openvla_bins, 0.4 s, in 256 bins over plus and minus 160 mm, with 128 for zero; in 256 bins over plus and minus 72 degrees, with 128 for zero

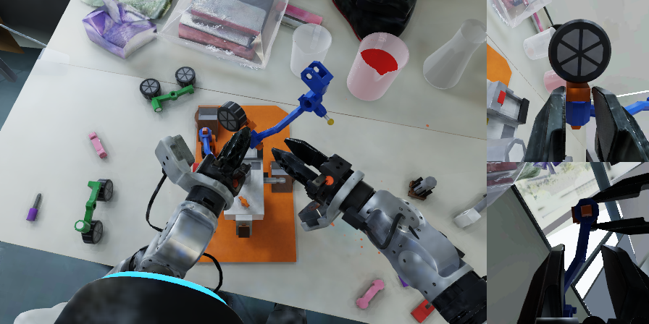R 58 -19 513, -75 -56 35, -63 44 -64, 25. L -3 -37 531, 40 -76 51, 42 -34 -84, 17. Camera 682, 0 -37 -93

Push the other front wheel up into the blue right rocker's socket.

127 124 125 107 78 160 84 137 91 107 159 95 161 12
